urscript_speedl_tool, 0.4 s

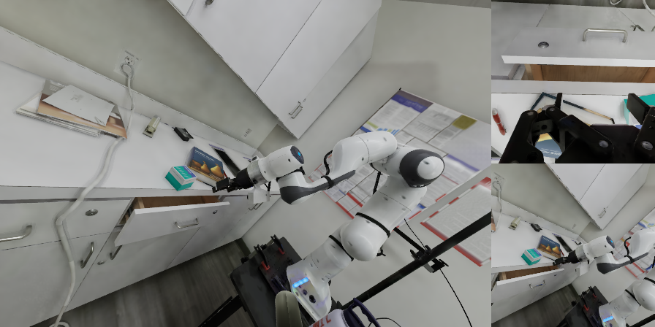R 109 316 562, -31 91 27, -67 0 -74, 88. Camera 374, 20 26 94, 79 -61 0

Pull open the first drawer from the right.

speedl(in_tool([0.017, 0.023, 0.063, 0.00, 0.01, 0.01]), a=5)
rq_move(0)
